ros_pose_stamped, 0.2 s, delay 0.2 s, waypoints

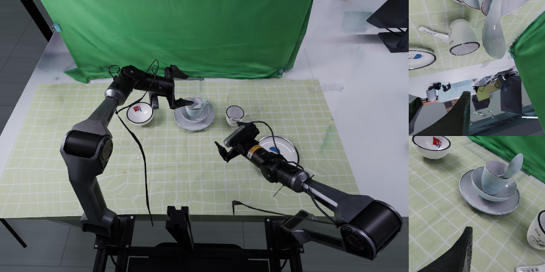R 293 -93 170, 73 50 -46, 64 -73 23, 98. L 449 59 216, 30 -78 -55, 95 19 24, 98. Camera -108 4 880, 48 -1 -87, 1 -100 3
right_pose: {position: {x: 0.2934, y: -0.0932, z: 0.1698}, orientation: {x: -0.776, y: -0.358, z: -0.511, w: 0.086}}
right_gripper: {position: 0.0982}
left_pose: {position: {x: 0.4489, y: 0.0595, z: 0.2157}, orientation: {x: 0.601, y: 0.645, z: -0.208, w: 0.424}}
left_gripper: {position: 0.0981}

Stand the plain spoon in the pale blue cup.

right_pose: {position: {x: 0.2937, y: -0.0937, z: 0.1703}, orientation: {x: -0.776, y: -0.358, z: -0.513, w: 0.088}}
right_gripper: {position: 0.0986}
left_pose: {position: {x: 0.4448, y: 0.0674, z: 0.2277}, orientation: {x: 0.611, y: 0.642, z: -0.206, w: 0.414}}
left_gripper: {position: 0.0983}
